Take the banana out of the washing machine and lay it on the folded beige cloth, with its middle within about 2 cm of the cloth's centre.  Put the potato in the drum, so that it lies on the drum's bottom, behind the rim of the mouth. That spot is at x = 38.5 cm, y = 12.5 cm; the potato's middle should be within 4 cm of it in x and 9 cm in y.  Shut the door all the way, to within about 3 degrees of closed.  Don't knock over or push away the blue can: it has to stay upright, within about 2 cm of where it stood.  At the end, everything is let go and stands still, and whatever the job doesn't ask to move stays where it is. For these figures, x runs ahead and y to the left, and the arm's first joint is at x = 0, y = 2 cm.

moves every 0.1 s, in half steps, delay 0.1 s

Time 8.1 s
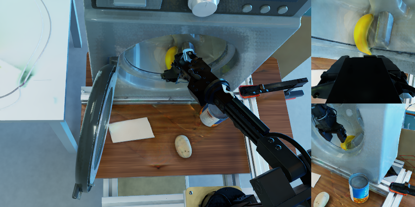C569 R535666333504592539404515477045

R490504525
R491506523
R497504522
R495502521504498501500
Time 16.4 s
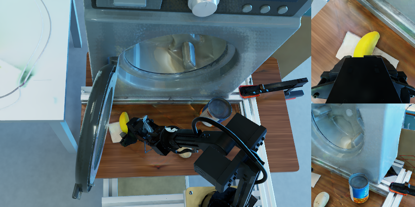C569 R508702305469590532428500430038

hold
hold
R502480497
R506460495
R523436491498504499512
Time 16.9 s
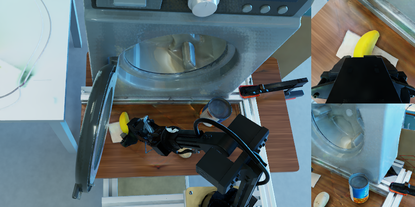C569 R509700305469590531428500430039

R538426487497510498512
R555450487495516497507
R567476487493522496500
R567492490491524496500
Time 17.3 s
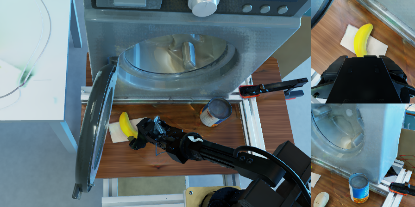C569 R516690300474592529425499434050

R566494492491524496500
R573494489491528496500
R557496490493524496500
R553494493494526498500
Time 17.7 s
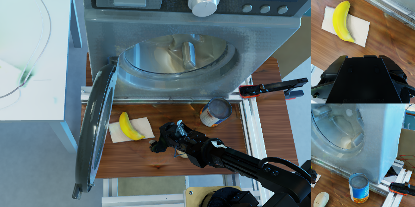C569 R530689297482595526416499446050

R556496492492528497500
R547496495494524498500
R537500496496522499500
R537502496494522498500
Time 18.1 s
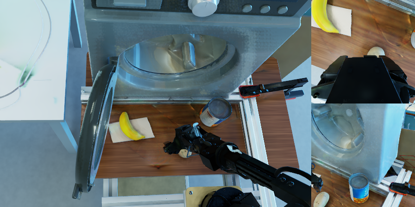C569 R539689296487596524409498459050

R535502495494520498500
R527500499498516499500
R516506501498512499500
R509512504498508499500
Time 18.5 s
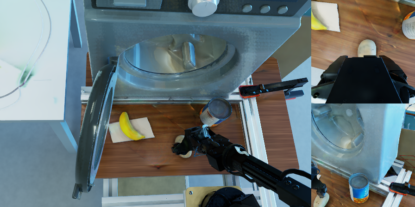C569 R544690295491597522405498468050

R507514504500506500500
R507516504500506500500
R507516504498506499500
R507514504
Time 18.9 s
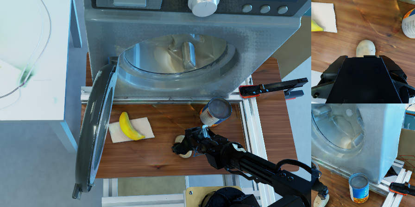C569 R544692295491597522405498470050

R505508503
R505502503
R503500502
R503500502
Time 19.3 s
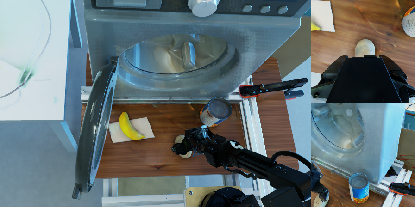C569 R545694295492597521404498471050

R503500502
R503500502
R502500504
hold
hold
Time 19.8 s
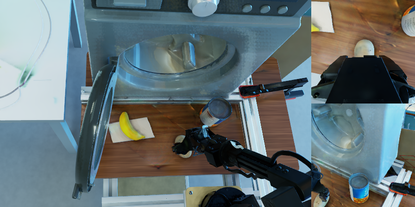C569 R545694295492597521404498472050

hold
R498516506
R496528509
R498530506
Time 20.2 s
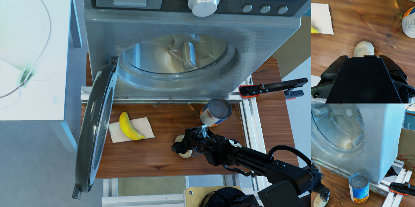C569 R545696296492597522404498473050

R499520504
R499516504
R498514506
R497514505
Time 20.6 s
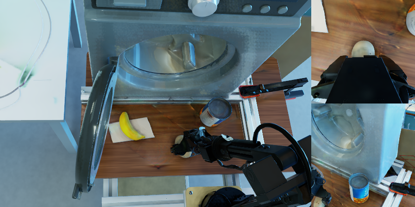C569 R545700296493598520404498473050

R498514506
R497514508
R496514507
R498510503
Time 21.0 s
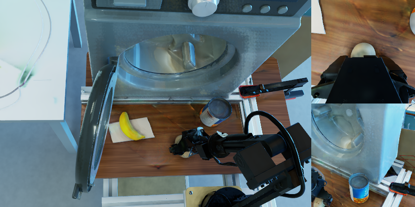C569 R545703296493598520404498473050

R497504505502500501460
R497500505501500503460
R498500503500498500461
R499498504500498500462
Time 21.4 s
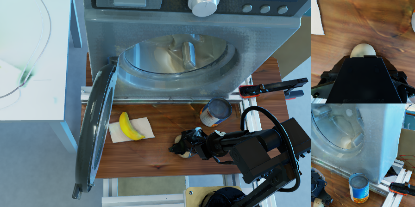C569 R545704297492598520404498473038

R499498504500500500463
R499500502500500500463
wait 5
R502478494
R503456492
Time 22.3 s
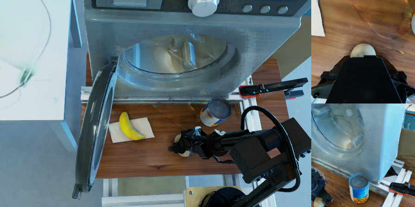C569 R545704297493598520404498473038

R496424495505498503490
R489402498509496504490
R472396513517490504490
R459398525520486506490
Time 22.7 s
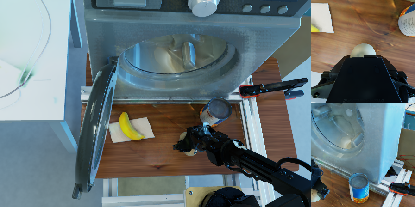C569 R545692296493598519404499473038

R450404541522486507490
R451410551523492506490
R464442560515498503490
R472468566509502504490
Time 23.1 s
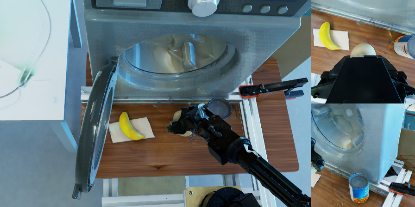C569 R537672305489594533405500468038

R482486563506506502490
R485496565504506501490
R492504569503508499490
R491506571503510502490
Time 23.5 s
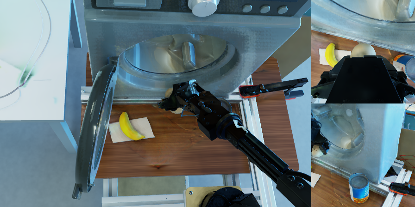C569 R532669318489592537405500470038

R491506571503510502490
R491506574504508501490
R492506572504506501490
R493512563504506501490
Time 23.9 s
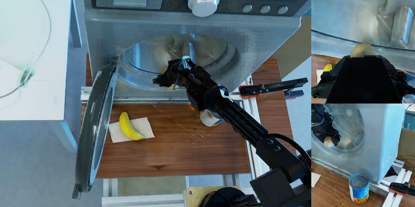C569 R530669331490591539403501475038

R495514554
R495516543
R497514537502502501490
R496510527
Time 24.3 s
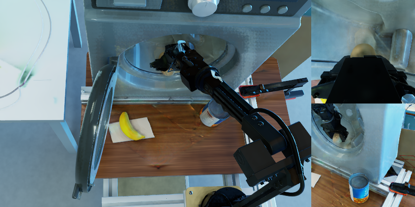C569 R528672343492591542402501479038

R498512518
R497512515
R499512512
R500512510
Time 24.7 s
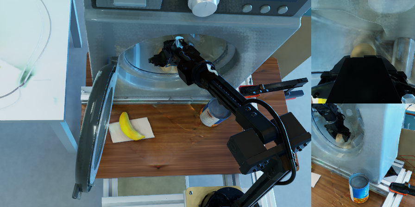C569 R528675346492590542402500480038

R498510511
R498510511
R499508509
R499504504
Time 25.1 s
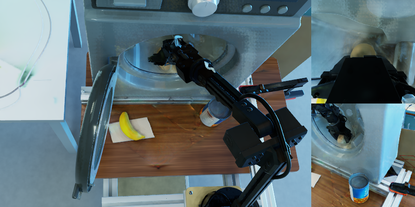C569 R528677348492590542402500480038

hold
hold
hold
R499498502502500501514
R500498500500500500510
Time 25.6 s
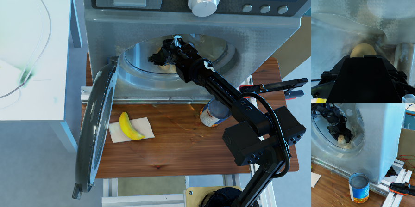C569 R528677348492590542402501480038

R500498500500500500508
hold
hold
hold
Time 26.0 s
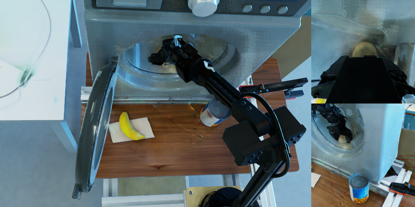C569 R528677349492590542402500480046

hold
R502480489
R505458479
R502450458502494501500
R496452442502486501500
R494468441500486500500
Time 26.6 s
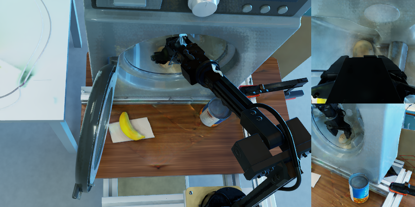C569 R529670347491589545403502477046

R492474437499484502500
R486476428499478502500
R483476421500476500500
R486482449500484500500
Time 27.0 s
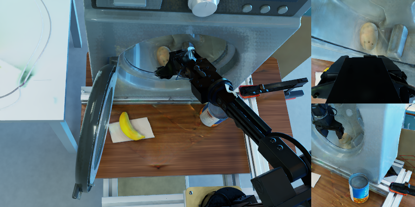C569 R530665335487589543406502467046

R483480450499484502500
R479474438497478501500
R476468425497474501500
R482478452499484502500
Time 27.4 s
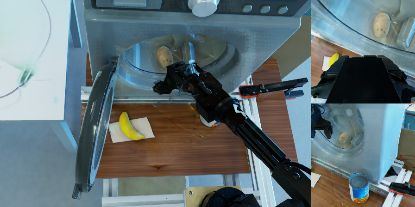C569 R527660323481590540412502453046

R475468444497480498500
R463452419492470494500
R449436408495462497500
R450432410494460498500
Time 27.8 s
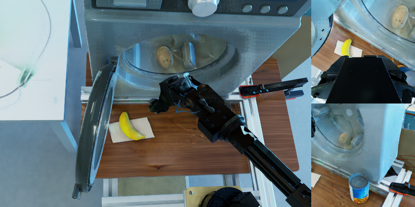C569 R522653310479592532420503440046

R451432411495458497500
R453434413495458497500
R453438413495458497500
R454438415495458497500
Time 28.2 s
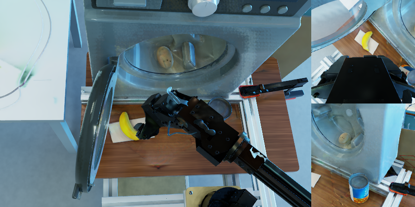C569 R514641293476595522439503421046

R456440415495458494500
R456442415495458494500
R448444416496458492500
R441448419495460489500
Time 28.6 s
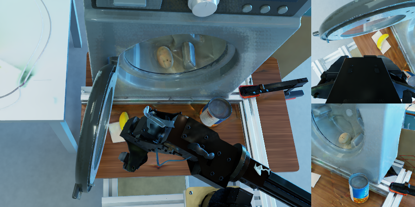C569 R505628278475596512462502407046

R434464441495470487500
R430480464494480484500
R429488473493484481500
R427496487495490482500
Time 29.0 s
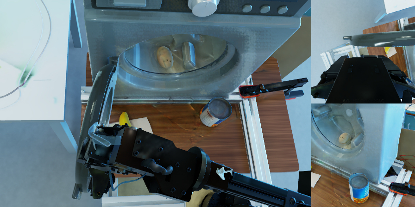C569 R494620269481598506478502402046

R425504497494496484500
R427508504495498482500
R451508501496498488500
R475530505496498488500
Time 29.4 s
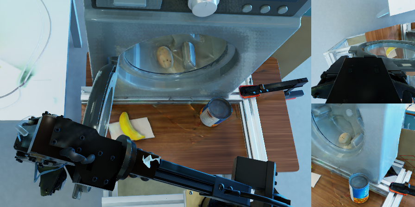C569 R480619270493600503482502402046

R486542510496498485500
R489542512496498485500
R490538510497500486500
R495526504498500489500
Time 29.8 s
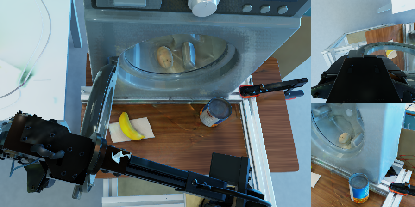C569 R476625271500600501484501401046

R501522506498500492500
R505520506499500494500
R505516506
R507516504498500496500
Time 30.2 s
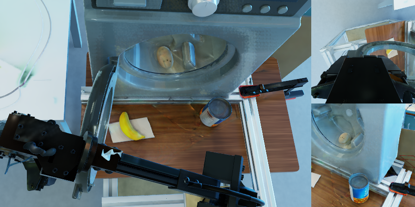C569 R475630272506600500485501401046

R507512504
R507510504499500497500
R507510504
R503504502
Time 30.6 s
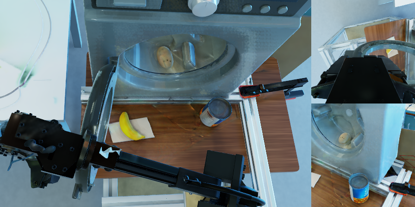C569 R476633273509600499485501401046

hold
hold
hold
hold
R526498494500492500500
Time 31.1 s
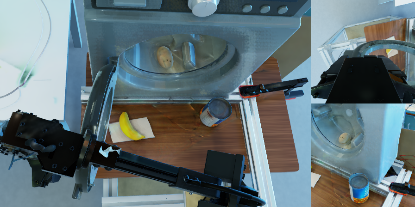C569 R476633273509600499485501401046

R551500489499484497500
R568496486499478497500
R572496486501476498500
R569496487501478496500
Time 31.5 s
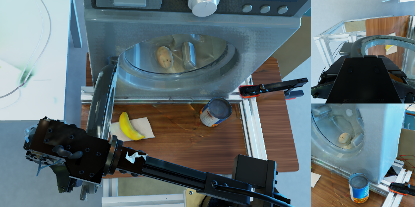C569 R484634271510599499496499400046

R571496492501474496500
R573498499503470495500
R559498502503480495500
R559498506502480497500
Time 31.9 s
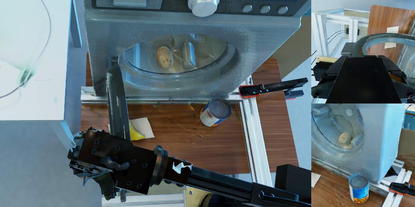C569 R500633269513599501518498402046

R567500512502472497500
R557498512504480498500
R555498518505480496500
R565500522503472495500
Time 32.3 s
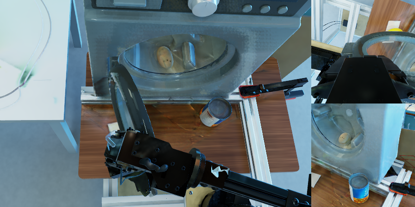C569 R512633271515599504536499407046

R556498521504480498500
R554498527506482499500
R561500534505474496500
R552500530505482496500
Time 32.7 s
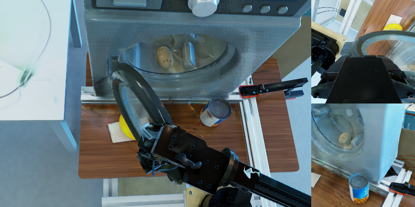C569 R521633275515599508552499415046

R550498534506484499500
R556498543506474499500
R551498539506482499500
R546498543506484499500
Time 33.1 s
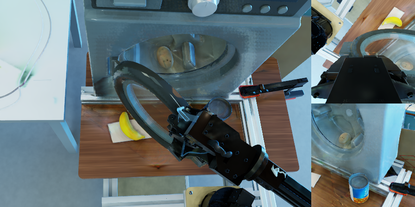C569 R532633282513598513569500428046

R547500551507476497500
R545500548507486497500
R542500548506484499500
R541500557506476499500
